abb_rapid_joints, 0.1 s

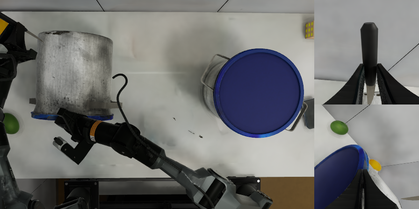R joints 58 134 -131 34 39 -100, 299 290 266, 15 86 -50, 57 34 75, 0. L joints 18 104 -86 -71 29 54, 543 372 330, 92 -18 -35, -4 -92 38, 17. Camera 407 33 1097, -8 -2 -100, -1 -100 2
T_ROB_R: MoveAbsJ [58.4,133.7,-131.5,33.8,39.1,-100.2], vmax, fine, tool0;
T_ROB_R: g_MoveTo 0.0;
T_ROB_L: MoveAbsJ [18.5,104.2,-86.3,-71.2,29.0,54.0], vmax, fine, tool0;
T_ROB_L: g_MoveTo 17.3;

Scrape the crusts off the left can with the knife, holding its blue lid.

T_ROB_R: MoveAbsJ [58.4,134.4,-132.4,32.5,40.4,-99.1], vmax, fine, tool0;
T_ROB_L: MoveAbsJ [17.8,105.3,-86.3,-72.1,28.8,54.8], vmax, fine, tool0;
T_ROB_L: g_MoveTo 0.0;
